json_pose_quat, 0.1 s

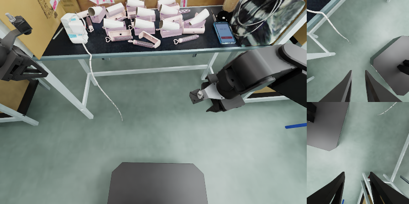R 423 -137 108, 7 21 -98, 93 33 14, 42. L 479 356 181, 33 -27 -90, -64 -77 0, 22. Base. Camera 217 24 484, 48 1 -88, 2 -100 0
{"right": {"position": [0.423, -0.137, 0.108], "rotation": [0.029, -0.570, -0.814, -0.106], "gripper": 0.042}, "left": {"position": [0.479, 0.356, 0.181], "rotation": [0.074, 0.918, -0.330, 0.207], "gripper": 0.022}, "base": [0.000, 0.000, 0.000]}

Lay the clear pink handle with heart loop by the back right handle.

{"right": {"gripper": 0.041}, "left": {"rotation": [0.075, 0.918, -0.330, 0.208], "gripper": 0.021}, "base": [0.010, -0.001, 0.000]}
